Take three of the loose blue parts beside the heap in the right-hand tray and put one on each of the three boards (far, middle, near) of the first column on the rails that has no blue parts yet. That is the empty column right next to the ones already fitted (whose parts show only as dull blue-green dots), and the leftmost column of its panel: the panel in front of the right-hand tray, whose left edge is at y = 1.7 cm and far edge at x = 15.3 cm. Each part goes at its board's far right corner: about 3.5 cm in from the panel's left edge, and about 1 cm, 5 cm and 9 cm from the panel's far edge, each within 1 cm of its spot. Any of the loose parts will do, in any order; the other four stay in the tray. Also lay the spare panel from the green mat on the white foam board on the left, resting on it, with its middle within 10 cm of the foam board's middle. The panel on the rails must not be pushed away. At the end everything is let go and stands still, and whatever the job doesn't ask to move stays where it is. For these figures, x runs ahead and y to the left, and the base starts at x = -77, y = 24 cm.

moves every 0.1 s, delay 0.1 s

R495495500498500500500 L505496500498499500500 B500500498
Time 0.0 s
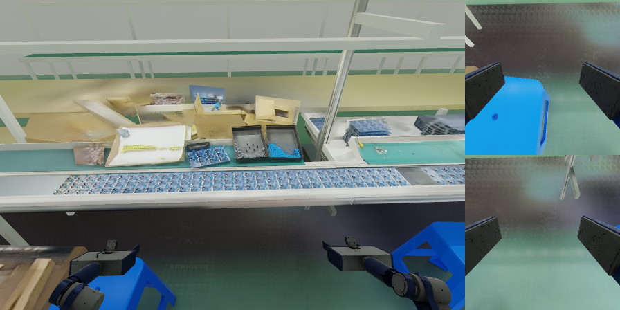C536 R597688362498567574600500502087e602638233 L402689360497567574600501502086e401638231 E500537

R490491499496500501500 L508494497494498500500
R478481499493499502500 L520484496489497498500
R469472499489498503500 L529475496485495497500
R462464499487498503500 L537469496481494497500
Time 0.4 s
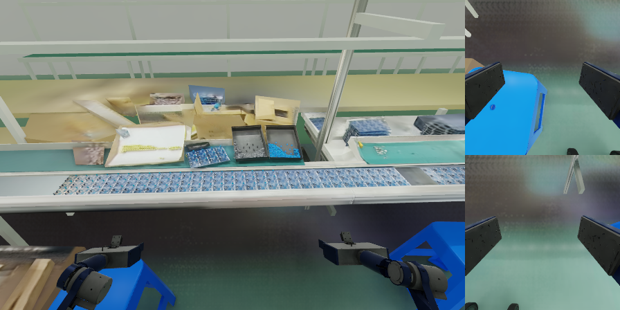C536 R590683362496574568600503503086e598637239 L409684359497576565600500506086e406637239 E500537

R457460499486498504500 L542463496479493497500
R455458500485498504500 L544460497479493497500
R457458500485498504500 L544460497479493496500
R456458500486498504500 L544461497479493496500
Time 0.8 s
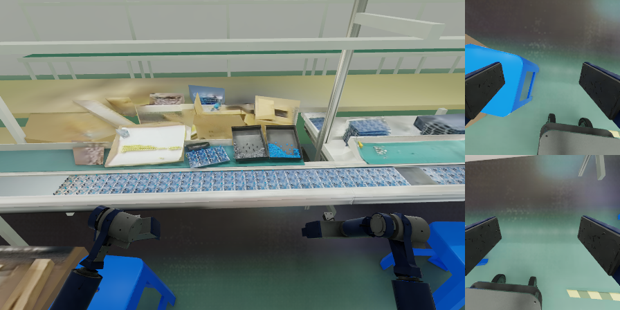C536 R568664361488587548599511506086e585631262 L430666358496593535598497517086e424627267 E500537

R456458500486498503500 L545461496479493497500
R461460501487498503500 L540463498482494497500
R465466499488499503500 L536466498483495497500
R476475501492500502500 L525477497488497498500
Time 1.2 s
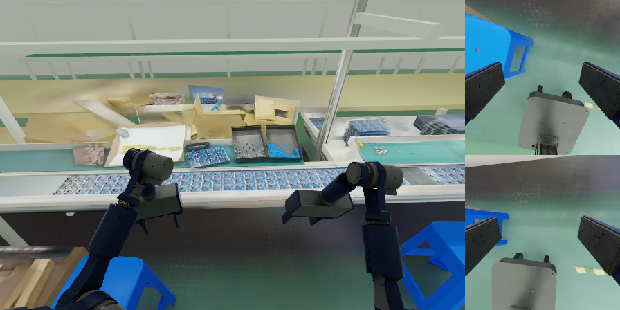C536 R552650361482594531598517506086e576620280 L446653357499599510596499526086e437610286 E500537

R487486499495499501500 L515486498493498499500
R496493499 L506496498496499499500
L501501498
L499502498
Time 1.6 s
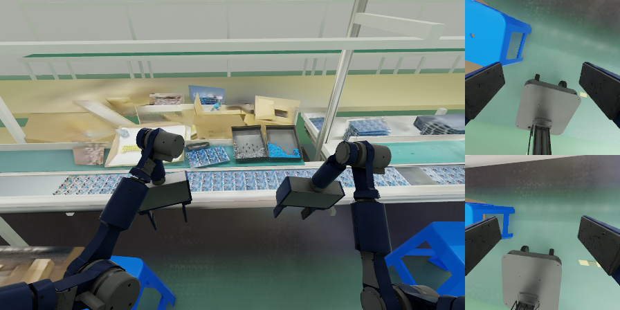C536 R546644361480595525598519507086e572613286 L452647356501600501596499529086e440600293 E500537

R502501499 L499502498
R502501499 L498502498
L499502498
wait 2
B505499500
B510498500
B515497500
B518496499
B519495500
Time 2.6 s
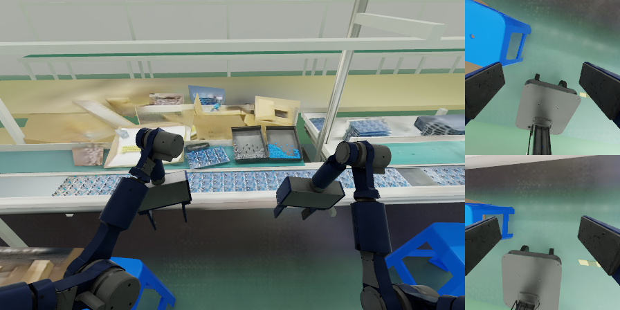C536 R546641366480595524598519507086e571610292 L451644361501600501596499529086e440597298 E500537

B519495500
B519495500
B519495500
B519495500
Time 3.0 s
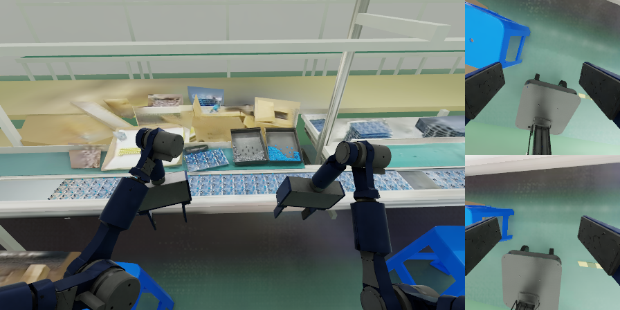C536 R544642367480595524598519508086e570611293 L450645362501600501595499530086e439598298 E500537

B519495500
B518495500
B518495500
B518495500
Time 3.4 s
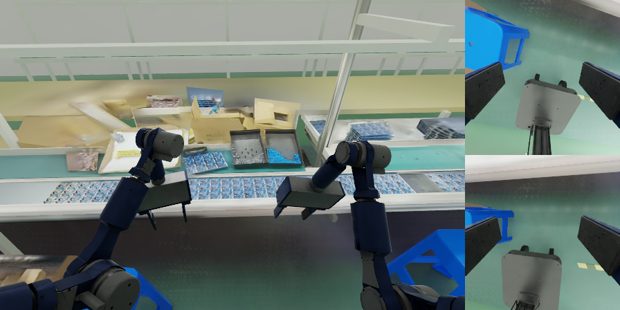C536 R543645364481595525598519506086e568614290 L449648361501600501596499528086e437601297 E500537

B519495500
B519495500
B519495500
B519496500
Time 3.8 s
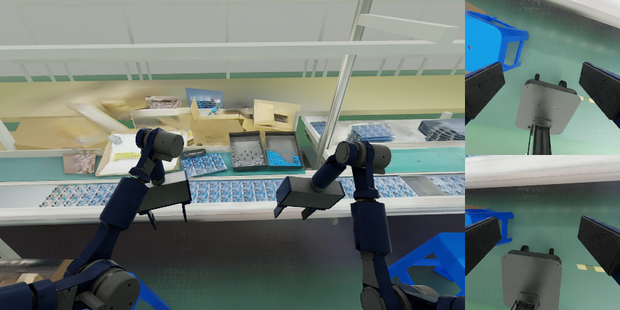C536 R541645362480595524598519507086e566614288 L446648358501600501596499529086e435601294 E500537

B519496500
B519496500
B518495500
B518495500
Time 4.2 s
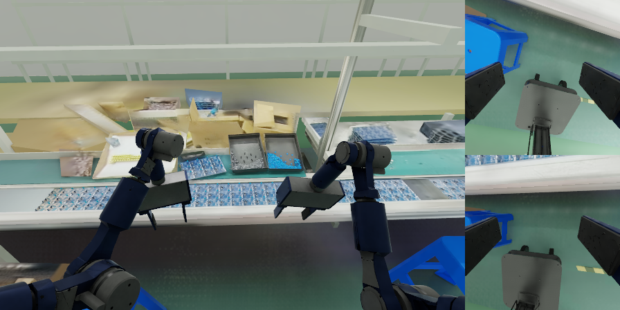C537 R544646364481595525598519506086e569616290 L450649360501600501596499528086e437602297 E500537

B518495500
B519495500
B519495500
B519495500
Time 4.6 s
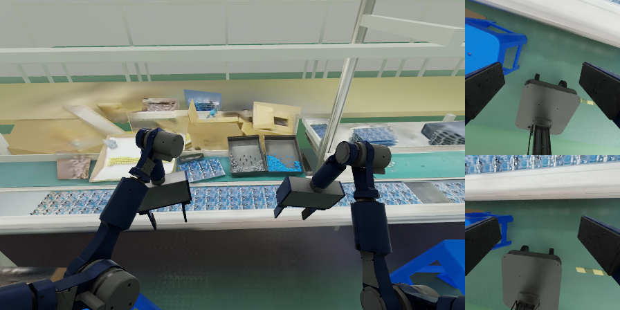C537 R545644363480595524598519506086e570614289 L450647359501600501596499528086e439600296 E500537

B519495500
B519495500
B519495500
B519495500
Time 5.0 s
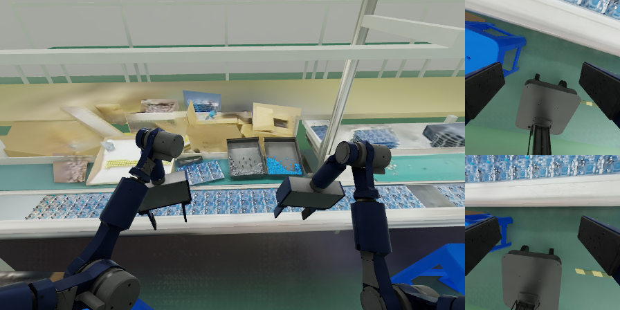C536 R544645362480595524598519507086e570614288 L449648357501600501596499529086e438600293 E500537

B518495500
B518495500
B518496500
B519496500
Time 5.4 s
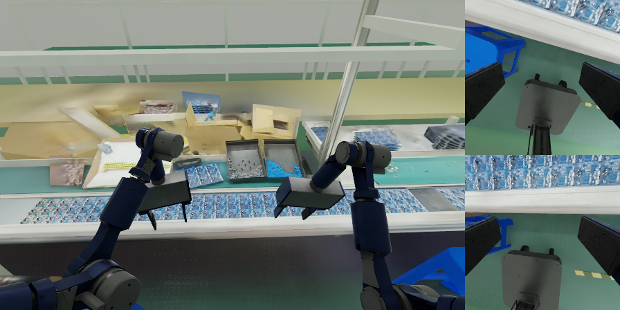C537 R550648365480595524598519507086e576617291 L456651360501600501596499529086e444604296 E500537

B519496500
B519495500
B519495500
B519495500
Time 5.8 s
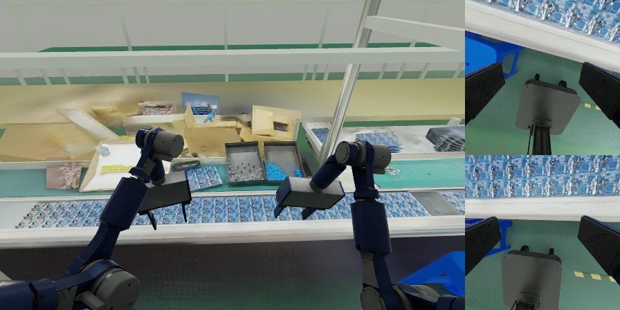C536 R546645366480595524598519507086e571614292 L451648361501600501596499529086e440601297 E500537

B519495500
B519495500
B518495500
B518495500
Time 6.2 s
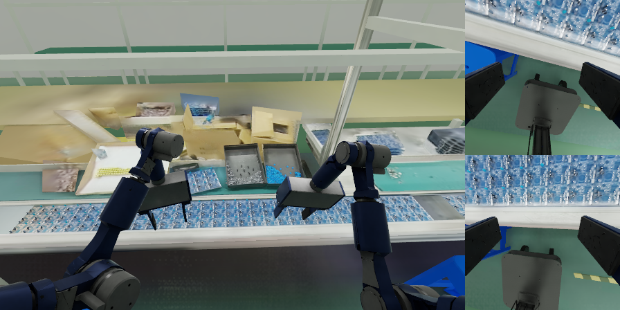C537 R546645367480595524598519506086e571614293 L452648363501600501596499529086e440601299 E500537

B518495500
B519495500
B519495500
B519495500
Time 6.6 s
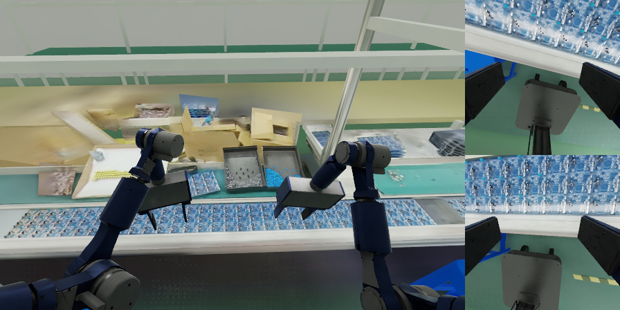C536 R545645364480595524598519506086e570614290 L451648360501600501596499529086e439601296 E500537

B519495500
B519495500
B519495500
B518496500
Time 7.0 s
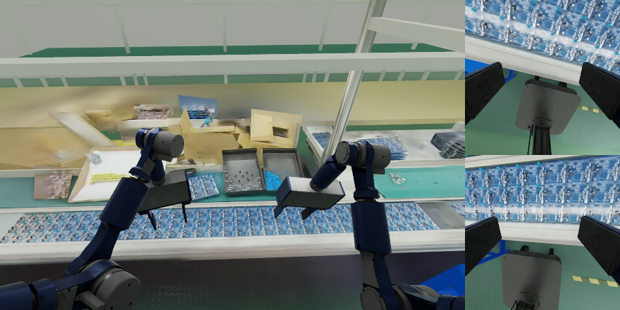C537 R548646363480595524598519507086e574615289 L454649358501600501596499529086e442602295 E500537

B518496500
B518496500
B519495500
B519495500
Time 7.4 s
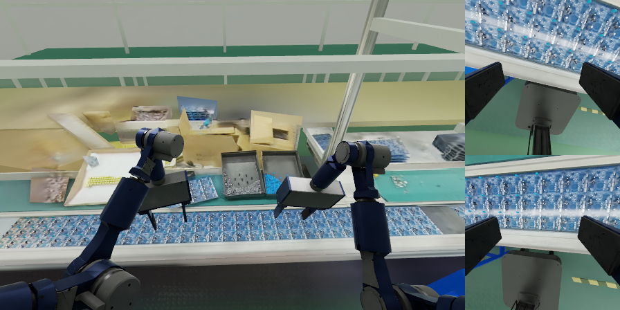C536 R541645361480595524598519507086e567614287 L447648356501600501596499529086e436600292 E500537

B519495500
B519495500
B519495500
B519495500
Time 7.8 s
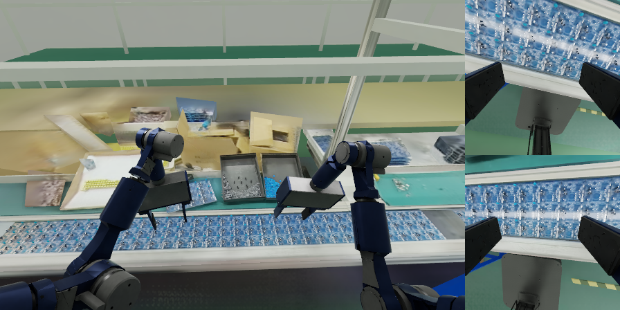C536 R544647365480595524598519507086e569616290 L449650360501600501596499529086e438603297 E500537

B518495500
B518495500
B518495500
B519495500
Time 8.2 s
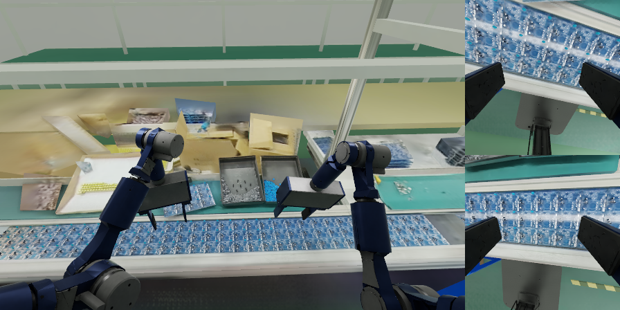C536 R544644367480595524598519507086e569613292 L449647362501600501596499529086e438600298 E500537

B519495500
B519495500
B519495500
B519495499
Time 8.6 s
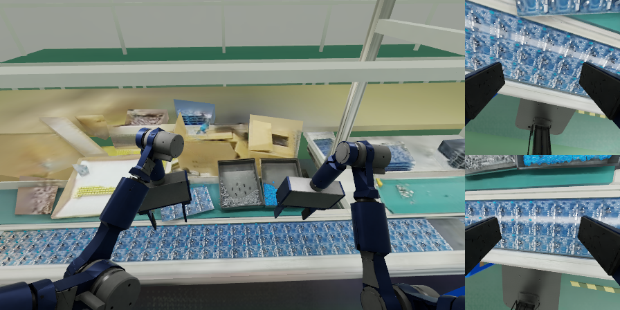C536 R545645364480595524598519507086e571614289 L451648358501600501596499529086e439601295 E500537

B519496500
B519496500
B518496500
B518495500
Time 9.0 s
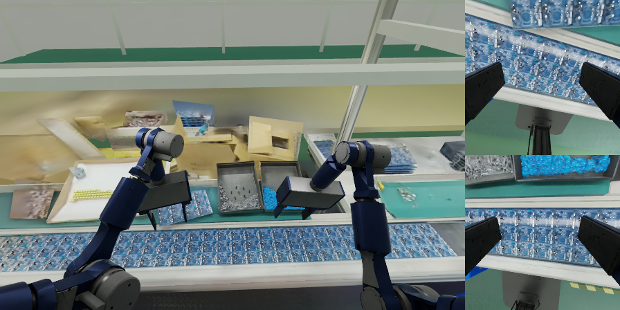C537 R543646365480595524598519508086e570615291 L449649359501600501595499530086e438602295 E500537

B518495500
B519495500
B519495500
B519495500
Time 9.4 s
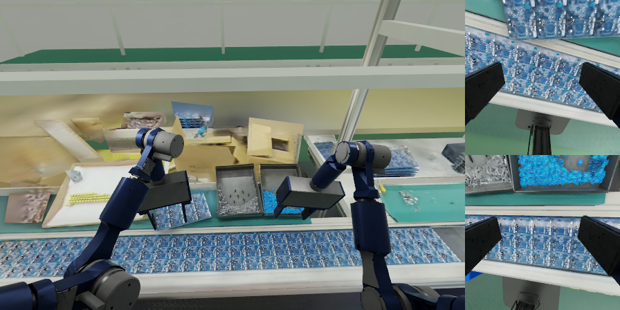C536 R544642366480595524598519507086e569611291 L450645361501600501596499529086e438598298 E500537

B519495500
B519495500
B519495500
B519495500
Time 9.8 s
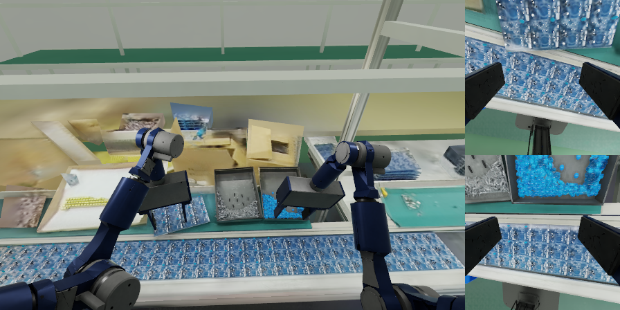C536 R541648368480595524598519508086e567617294 L446650362501600501595499530086e436603298 E500537

B518495500
B518495500
B518495500
B519495500
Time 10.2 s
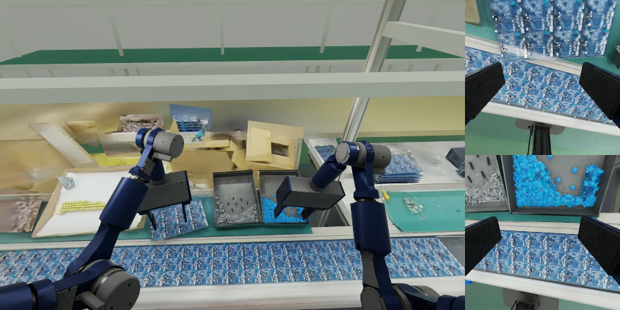C536 R543647365480595524598519506086e568616291 L449650361501600501596499529086e437603297 E500537

B519496500
B519496500
B519496500
B519495500
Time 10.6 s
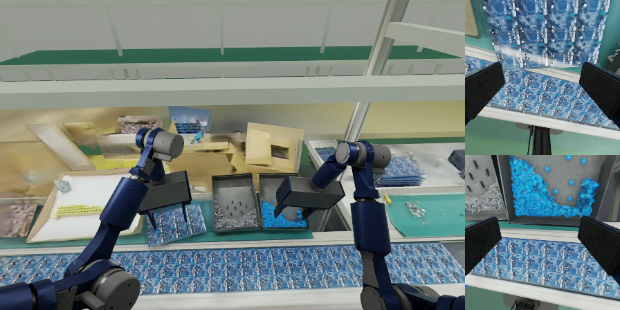C536 R541641366481595525598519506086e565610291 L446644362501600501596499528086e434597299 E500537

B519495500
B519495500
B518495500
B513496500
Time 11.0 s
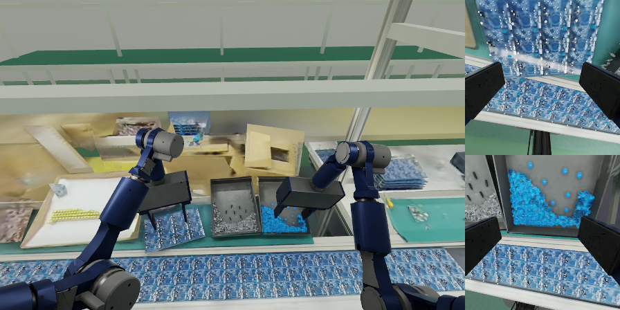C537 R543645364481595525598519506086e567614289 L448648360501600501596499528086e436601296 E500537

B508497500
hold
hold
hold
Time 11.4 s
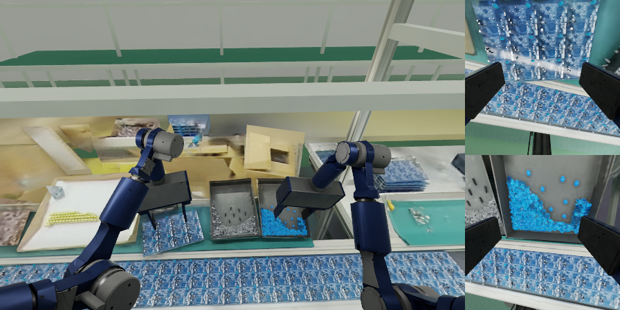C536 R545644366480595524598519507086e570613292 L451646361501600501596499529086e439599298 E500537

hold
L500505503500499501479
L500510506500498501479
L499520509500497500460
L499529511500496500460
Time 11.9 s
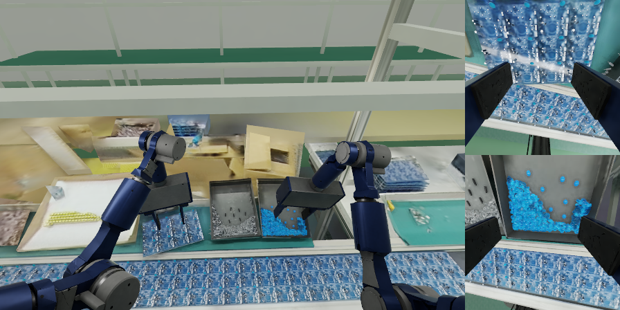C536 R545644366480595524598519507086e570613292 L450650363500600500595500531056e439599298 E500537

L499523506500497500480
L499516502500499500493
L500508501
L500502500
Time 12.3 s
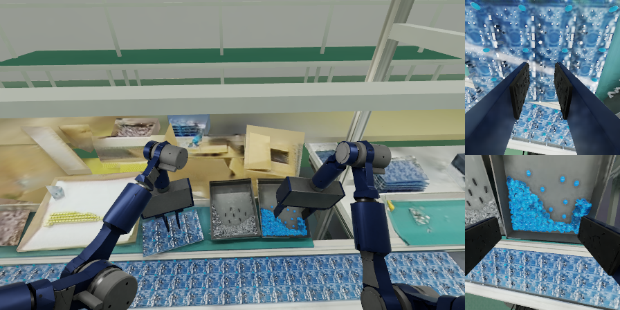C536 R545644366480595524598519507086e570613292 L450658365500600501594500534027e437600298 E500537

hold
hold
L501504500
L501508500500501500500
L500509500
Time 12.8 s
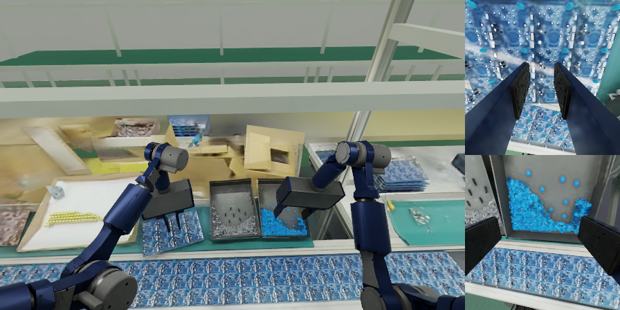C536 R545644366480595524598519507086e570613292 L450660366500600501594500534026e437600298 E500537

L500509500
L500507500
L500504500
L500502500500500500495
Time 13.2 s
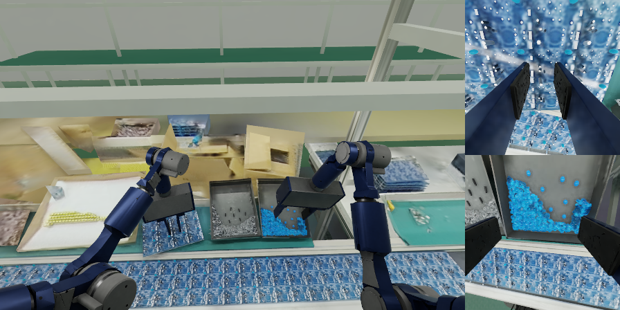C536 R545644366480595524598519507086e570613292 L450663366500600501594500533026e437601297 E500537

L500501500500500500495
L500500500500500500489
L500500500500500500489
L500500500500500500492
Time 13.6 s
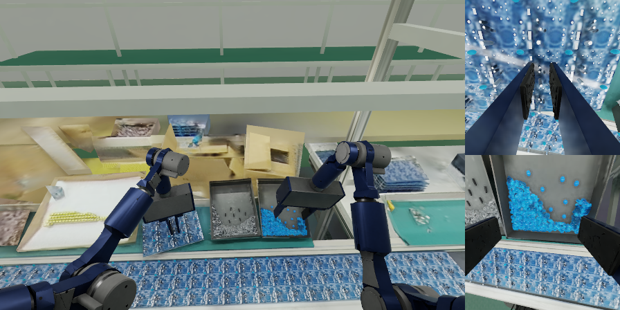C536 R545644366480595524598519507086e570613292 L450663366500600501594500533014e437601297 E500537

L500500500500500500493
L500500500500500500495
L500500500500500500495
L500500500500500500495
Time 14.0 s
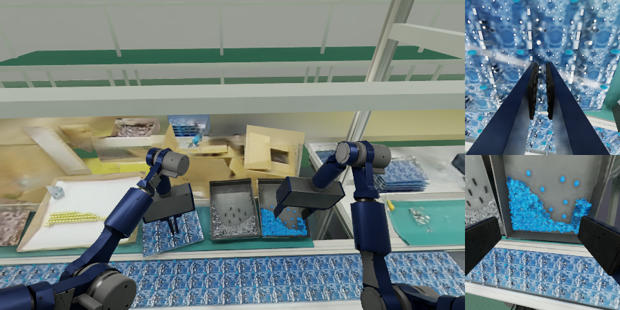C536 R545644366480595524598519507086e570613292 L450663366500600501594500533008e437601297 E500537

L500500500500500500505
hold
hold
hold
hold
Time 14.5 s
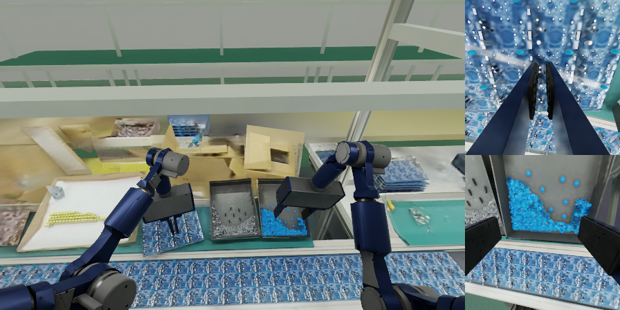C536 R545644366480595524598519507086e570613292 L450663366500600501594500533008e437601297 E500537

L499493500
L498486501
L496471502
L493456503
L481453509502502500500
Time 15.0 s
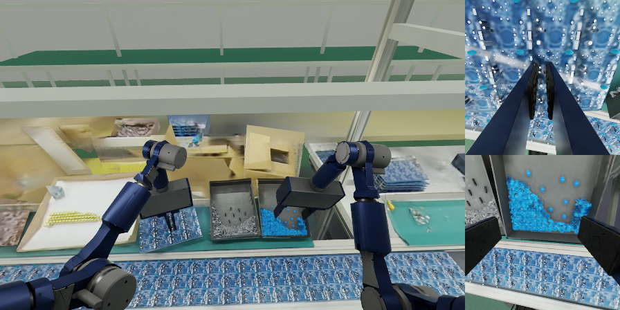C536 R545644366480595524598519507086e570613292 L449655365500600500594500533008e436599299 E500537

L470457512503503500500
L453472517504504500500
L443488521506506499500
L438494522507506500500
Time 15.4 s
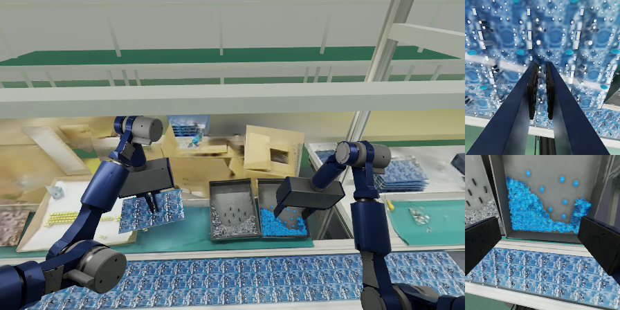C536 R545644366480595524598519507086e570613292 L433640371500600505596498527008e428594304 E500537

L439496521506506500500
L438496521506506500500
L438496521506506499500
L438497521506506499500
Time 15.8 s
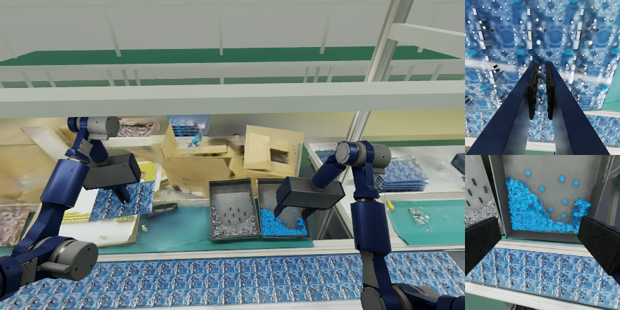C536 R545644366480595524598519507086e570613292 L404639381503599515599495515008e409595306 E500537

L439497522507506500500
L453508520505505500500
L463519518503503500500
L481519511
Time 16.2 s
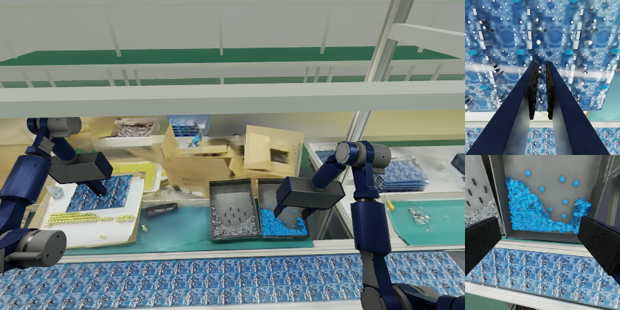C536 R545644366480595524598519507086e570613292 L384641389504597522600494507008e397592307 E500537

L496515505
L500509502
hold
hold
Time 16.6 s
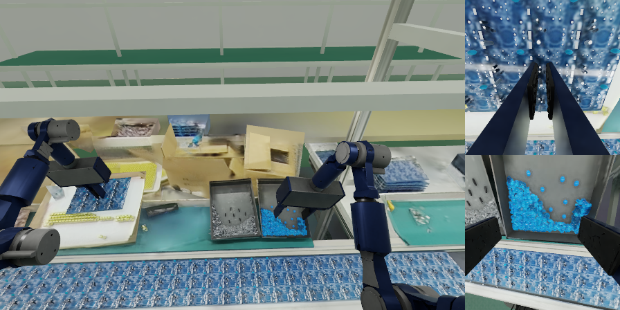C536 R545644366480595524598519507086e570613292 L381646391504597523600494507008e394591307 E500537

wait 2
L500501501
L500503501
L500503501
L500504502
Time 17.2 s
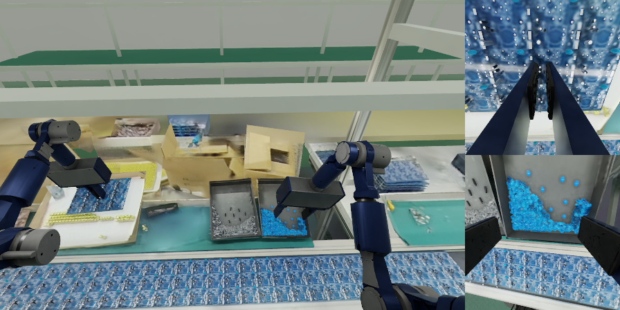C536 R545644366480595524598519507086e570613292 L381647391504597523600494507008e394591307 E500537

L500503502
L500503501
L500500500
L500500500
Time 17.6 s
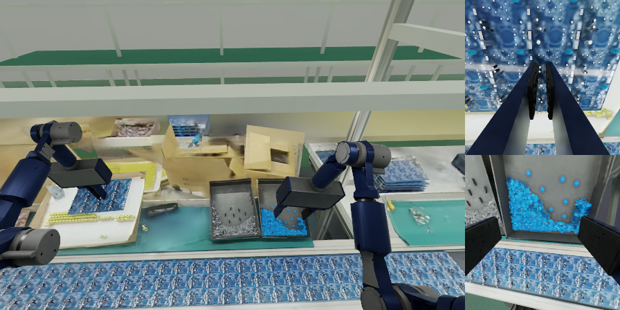C536 R545644366480595524598519507086e570613292 L381648392504597523600494507008e394591307 E500537

hold
hold
L500500500500500500518
L500500500500500500518
L500500500500500500506
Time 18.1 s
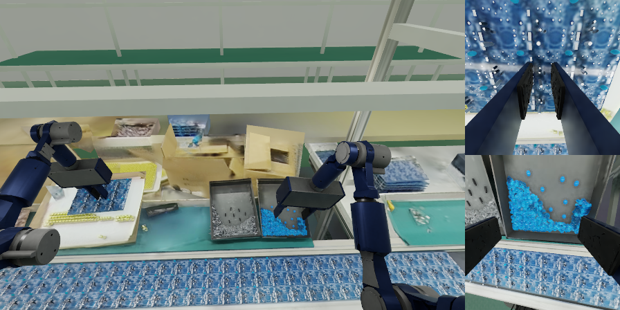C536 R545644366480595524598519507086e570613292 L381648392504597523600494507022e394591307 E500537

hold
L500494499
L499488497
L499477490
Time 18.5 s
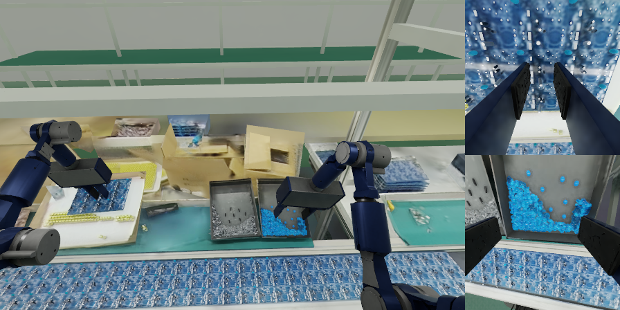C536 R545644366480595524598519507086e570613292 L381647391504597523600494507025e394591307 E500537

L499467484
L500471474
L500477467
L500486474
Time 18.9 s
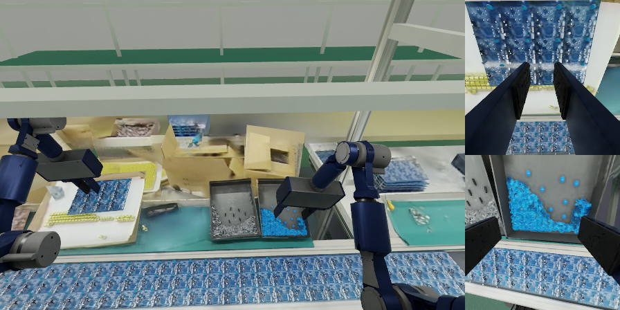C536 R545644366480595524598519507086e570613292 L381634383504597524600494506025e394593306 E500537

L501491485
L501496494
hold
hold
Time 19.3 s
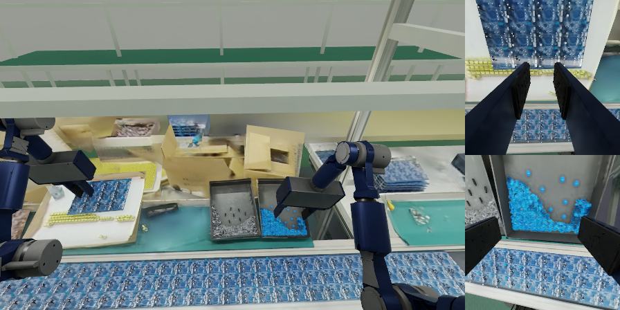C536 R545644366480595524598519507086e570613292 L381630377504597524600494506025e395597304 E500537

hold
R502502505500502499487
R503504509500504498487
R507510520499508496460
R511516530499512494463
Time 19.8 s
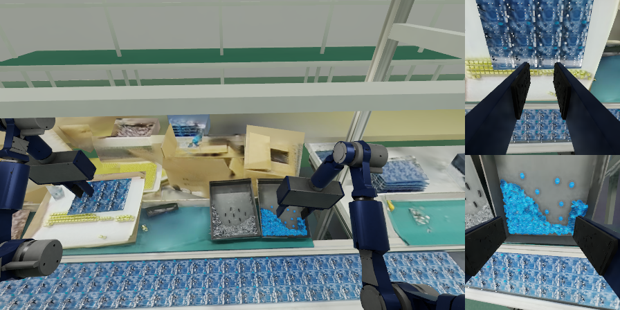C536 R546646369484596524599516501064e570611293 L381630377504597524600494506025e395597304 E500537

R510518529499511494462
R508520525499509495473
R505517516500505497489
R501512508
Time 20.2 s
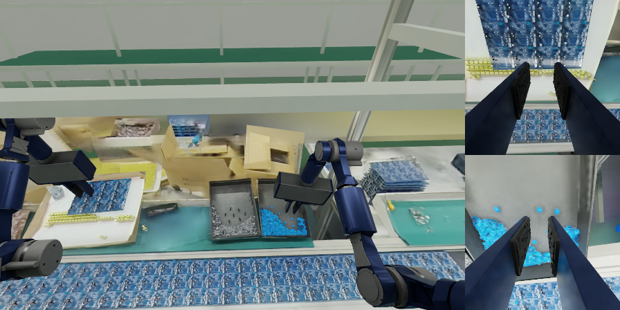C536 R550654380495597525599508487017e569606297 L381630377504597524600494506025e395597304 E500537

R500506503
hold
hold
hold
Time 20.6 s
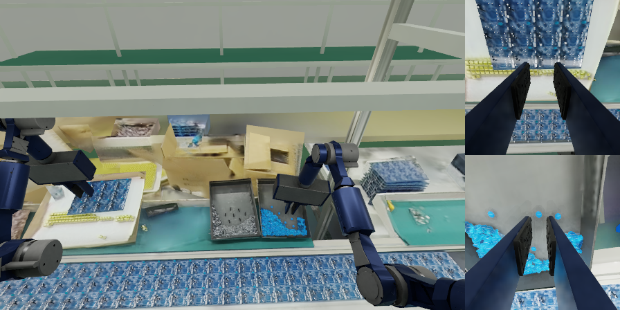C536 R550656381496597524599508486015e569606298 L381630377504597524600494506025e395597304 E500537

R500504502499499500500
R500507505
R499508505
R499508504
R500507502
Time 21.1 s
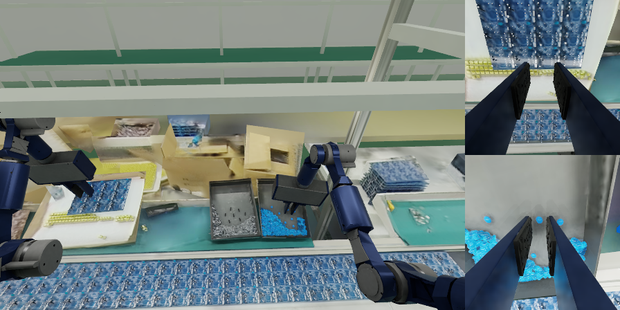C536 R549659383496597524599508487015e569605298 L381630377504597524600494506025e395597304 E500537

R500504501
R500502500500500501495
R500500500500500501495
R500500500500500500495
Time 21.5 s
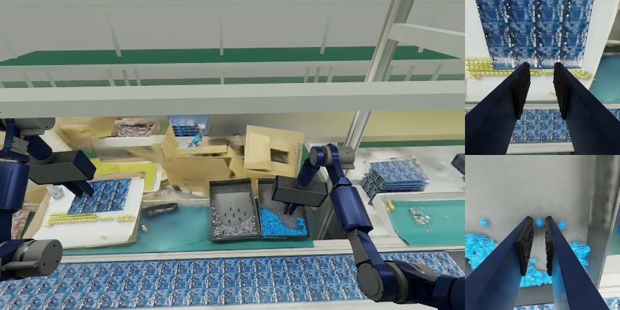C536 R549660384495597524599509487011e569605298 L381630377504597524600494506025e395597304 E500537

R500500500500499499495
R500500500500499500495
R500500500500500500495
R501500500500500500495
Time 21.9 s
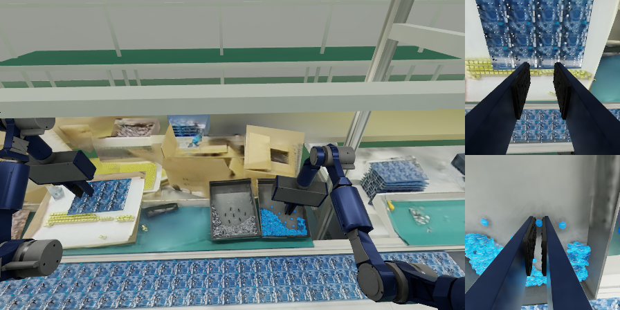C536 R549660384495597524599509487006e569605298 L381630377504597524600494506025e395597304 E500537

R500493498500500500495
R501486497500500500506
R497483485498499500500
R493481474497497499500
